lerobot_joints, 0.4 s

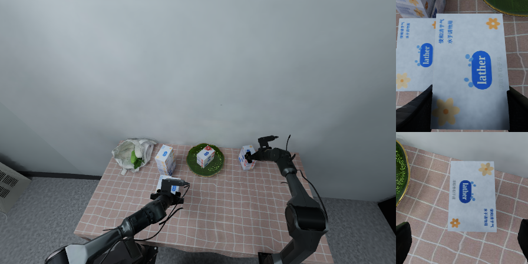R joints -2 103 -84 17 42 -27, 473 -256 187, 52 18 -83, 31 -95 -2, 99. L joints -45 64 -39 29 45 -59, 230 170 179, 56 -5 -83, -8 -100 0, 56. Camera -43 29 962, 65 4 -76, 7 -100 1
{"right_j1.pos": -1.6, "right_j2.pos": 103.4, "right_j3.pos": -83.9, "right_j4.pos": 16.6, "right_j5.pos": 42.3, "right_j6.pos": -27.4, "right_grip.pos": 99, "left_j1.pos": -44.7, "left_j2.pos": 64.1, "left_j3.pos": -39.0, "left_j4.pos": 29.4, "left_j5.pos": 45.2, "left_j6.pos": -59.1, "left_grip.pos": 56}

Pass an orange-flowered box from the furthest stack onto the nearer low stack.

{"right_j1.pos": -2.0, "right_j2.pos": 105.5, "right_j3.pos": -83.4, "right_j4.pos": 15.5, "right_j5.pos": 39.4, "right_j6.pos": -25.9, "right_grip.pos": 100, "left_j1.pos": -42.1, "left_j2.pos": 62.3, "left_j3.pos": -38.0, "left_j4.pos": 30.1, "left_j5.pos": 44.3, "left_j6.pos": -58.0, "left_grip.pos": 16}
